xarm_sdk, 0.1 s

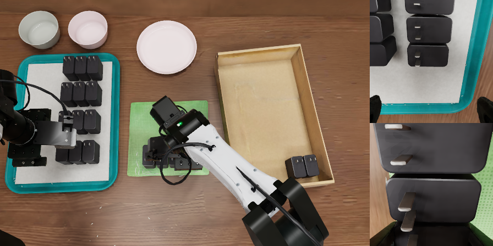R 303 -9 61, 0 -1 -100, 100 4 0, 56. L 307 337 147, -2 0 -100, -100 -5 2, 83. Camera 149 2 877, 28 0 -96, 1 -100 1
right.set_servo_cartesian([302.7, -8.8, 61.4, -180.0, 0.7, 92.3])
right.set_gripper_position(511)
left.set_servo_cartesian([307.2, 336.7, 146.9, 178.6, 0.4, -87.4])
left.set_gripper_position(765)

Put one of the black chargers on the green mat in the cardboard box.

right.set_servo_cartesian([307.6, -6.3, 83.6, -181.8, -0.8, 92.1])
right.set_gripper_position(373)
left.set_servo_cartesian([307.1, 336.9, 146.9, 178.6, 0.3, -87.3])
left.set_gripper_position(759)
